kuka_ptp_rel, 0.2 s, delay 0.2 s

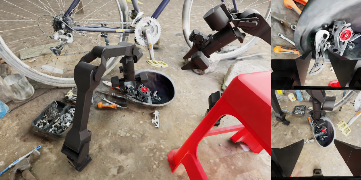R joints 1 48 76 -75 1 1, 118 -169 309, 41 54 -74, 79 -61 0, 86. L joints 7 119 99 -70 3 -38, 265 26 90, -3 -4 -100, -16 -99 4, 46. Camera -340 211 632, 72 -25 -65, -33 -94 0

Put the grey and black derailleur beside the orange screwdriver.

R: GRIP(86.0)
L: PTP_REL {A1 -0.04, A2 -0.09, A3 0.25, A4 -0.47, A5 -0.05, A6 -0.16}
L: GRIP(46.8)
